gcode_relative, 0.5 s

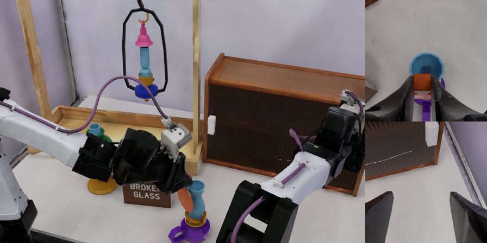R 340 -420 255, 90 -29 -34, -30 -95 0, 60. L 188 -71 209, 74 -57 -35, -61 -79 -1, 15. Camera -545 -301 884, 79 26 -55, 31 -95 0

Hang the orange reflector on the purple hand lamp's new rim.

T1 G91 G1 X0.0 Y0.0 Z0.0 A0.0 B0.0 C0.0 S60.3
T2 G91 G1 X-0.3 Y0.5 Z-9.1 A0.0 B0.0 C0.0 S0.0
